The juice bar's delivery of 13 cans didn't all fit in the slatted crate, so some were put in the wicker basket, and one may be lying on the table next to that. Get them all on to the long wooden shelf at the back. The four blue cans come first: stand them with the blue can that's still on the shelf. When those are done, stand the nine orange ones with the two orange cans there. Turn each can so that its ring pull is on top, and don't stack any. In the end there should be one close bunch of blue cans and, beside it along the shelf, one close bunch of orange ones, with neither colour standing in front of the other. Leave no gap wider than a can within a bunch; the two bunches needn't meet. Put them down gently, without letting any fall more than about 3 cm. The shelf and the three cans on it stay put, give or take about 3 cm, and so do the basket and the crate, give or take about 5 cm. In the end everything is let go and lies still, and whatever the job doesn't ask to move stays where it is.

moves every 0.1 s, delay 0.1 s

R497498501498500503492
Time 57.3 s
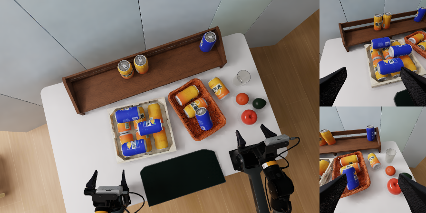C581 R587720266478551583597504524100 L449721225501557582600496501100

R494497503496500506492
R485492507491500513500
R477487511487500520500
R465483516481501527500
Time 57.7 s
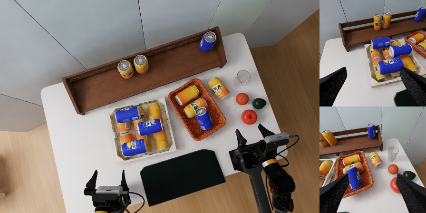C581 R583719267472556578596516523092 L449721225501557582600496501100

R458480520477503531500
R451481523473506532500
R447483523471507531500
R443488523469509528500
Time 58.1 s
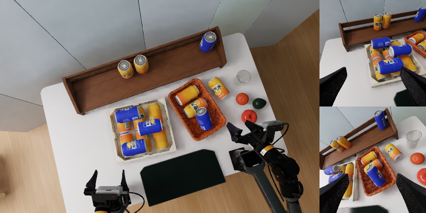C581 R569714273454565560585552509092 L449721225501557582600496501100

R440492522468512526500
R438498521466514522500
R437503519466515519500
R434509515465515516500
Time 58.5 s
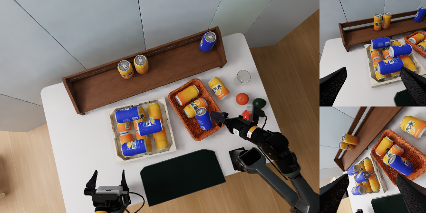C581 R552713279445572542571567479092 L449721225501557582600496501100

R432514512465516514500
R431520507465517510500
R431525503465518508500
R432530498465519505500
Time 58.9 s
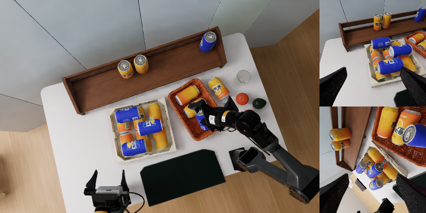C581 R528722282442579518555555437092 L449721225501557582600496501100

R433534494466519503500
R436540489467520500500
R439543485469520497500
R447541484473519496500
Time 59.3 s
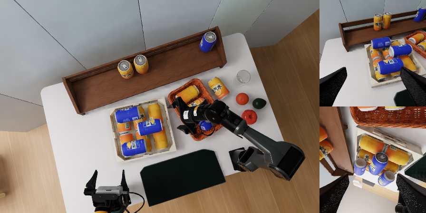C581 R508736278445584500539525412092 L449721225501557582600496501100

R455538484477517495500
R468528488483513497500
R478519492489509498500
R488510497494506499500
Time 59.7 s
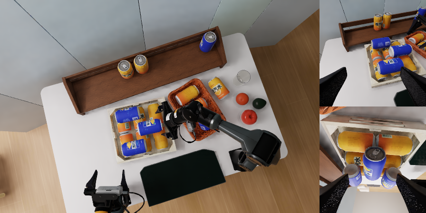C581 R497747273449586490526504404092 L449721225501557582600496501100

R493504500497503500500
R495501501
R496500501
R497501501
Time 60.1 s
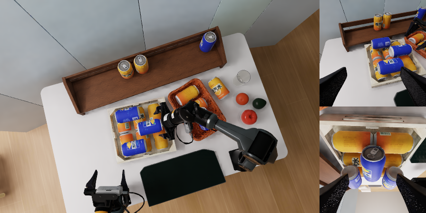C581 R496748273449586489525502403092 L449721225501557582600496501100

R497501501
R498501500
hold
hold
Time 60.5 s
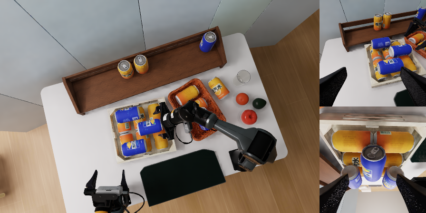C581 R495748273449586489524502403092 L449721225501557582600496501100

hold
R497505500
R495510499
R491522497
R487532496500501500500
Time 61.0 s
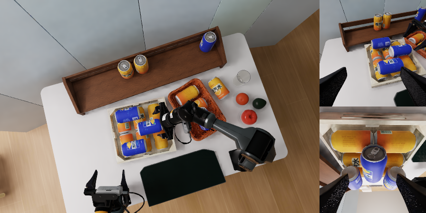C581 R493751273449585489523501403092 L449721225501557582600496501100

R488535495
R490534495
R494527496
R496522497
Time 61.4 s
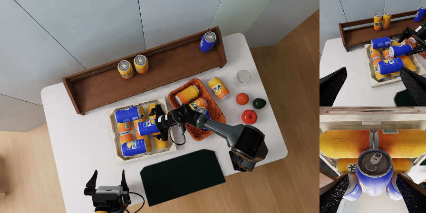C581 R489760272449585490521501402092 L449721225501557582600496501100

R499514497
R501508497
R503505497500499499460
R503504497500499499460
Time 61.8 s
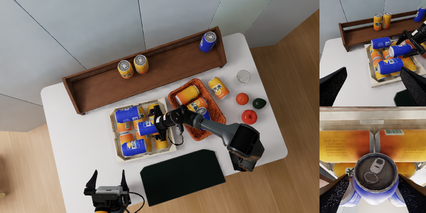C581 R488764272448585490521501402078 L449721225501557582600496501100

R503504497500499499460
R503503500501500499460
R503495500501499500460
R502487500501499500460
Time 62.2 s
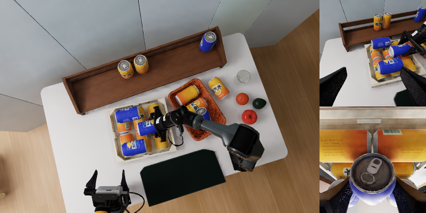C581 R487764271448585489521501402066 L449721225501557582600496501100

R502473500502497500490
R502458500503495501490
R501454500504495502490
R497452502504495504490
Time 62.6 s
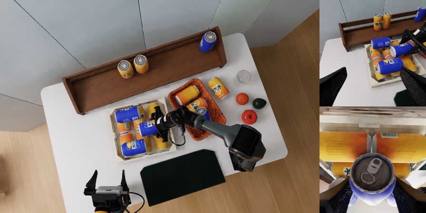C581 R490761270452587488526501403066 L449721225501557582600496501100

R495463503503497505490
R495473503502499504490
R495479502502500504490
R495480503502500504490
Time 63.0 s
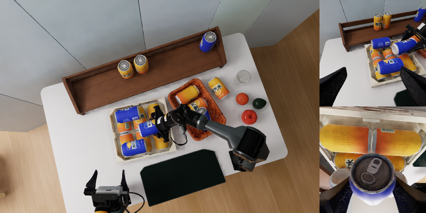C581 R490755270452587488529503404066 L449721225501557582600496501100

R495480503502501504490
R495480503502501504490
R495482503502501504490
R496488502
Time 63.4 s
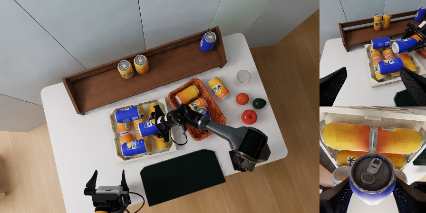C581 R489752271449586489528505404066 L449721225501557582600496501100

R498495501
hold
hold
hold
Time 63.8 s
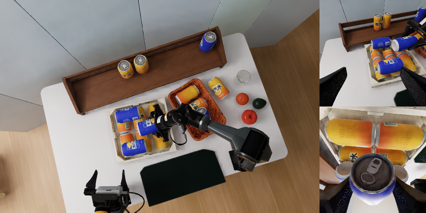C581 R489750271448585490528506404066 L449721225501557582600496501100

R503501504503497499490 L500500501498499497492
R506501507505495498490 L501500502497498494492
R514502519513489494490 L502500506492494485500
R521503529519483491490 L503500510488490477500
R531503546526479487490 L505501514483485470500
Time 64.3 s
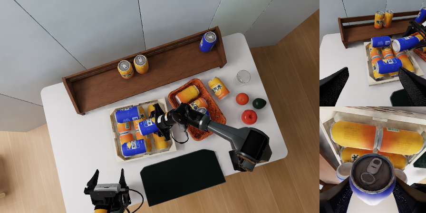C581 R491751273452588493535511407066 L449722226503561579599487506093

R538502559530477483490 L507502516479482466500
R541499568532479481490 L509504518477479466500
R541497574533480479490 L510506520475476466500
R540495578532484479490 L512509520474474469500
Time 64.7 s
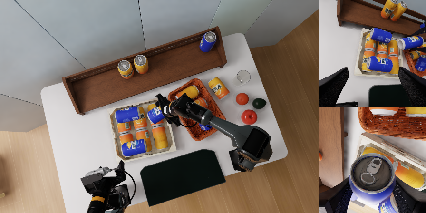C581 R503749294469594515562532428066 L450725232514577562581455537093

R539493581531487478490 L513511521473471472500
R538493582529490478490 L511515521471468477500
R538492582528492477490 L511517521471468480500
R538492582528493476490 L513520519470467483500
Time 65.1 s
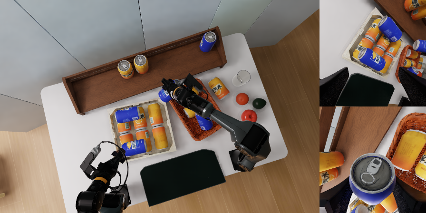C581 R512745317483590540575538446066 L453730238520588544551452571093

R539492582527493475490 L515523518470466486500
R540493581527492473490 L518526515469465489500
R539493581526491472490 L520529513469464492500
R536496578525490470490 L519528510472467496500
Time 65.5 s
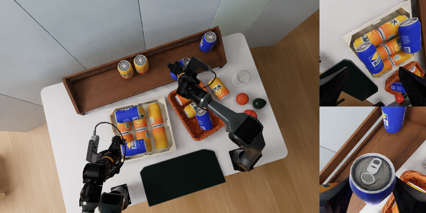C581 R526743345504575566589527463066 L458740244521596516507482598093

R534497575523489469490 L518527507474470498500
R527503562519489473490 L514519504481478500500
R521508550515490476490 L510513502487485500500
R512514532510493484490 L506506499493493500500
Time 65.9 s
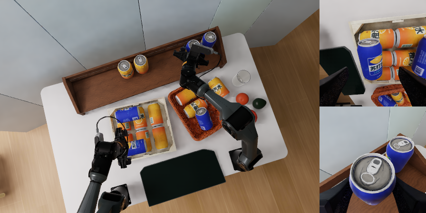C581 R535745364514558580597509476066 L462748246520598501480503598093

R505517519506495490490 L504502498496497500500
R502514509503497495490 L504500498
R501511505502498496490 L504499498
R502507503501498496490 L503499498
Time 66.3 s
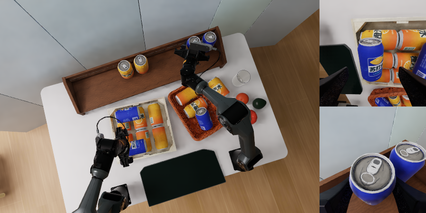C581 R536750370515552584598504480066 L463749246520598499475506597093

R503504502501498496490 L503500498
R503503501501498495490 L502500498
R503502501501499495490
R504501502501499496490
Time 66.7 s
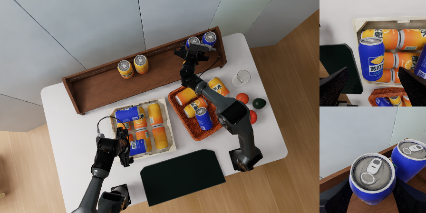C581 R536751370514552584598504481066 L463749246520598498476507597093

R504501502501499496490
R504502501501499496490
R503502501
R503502500
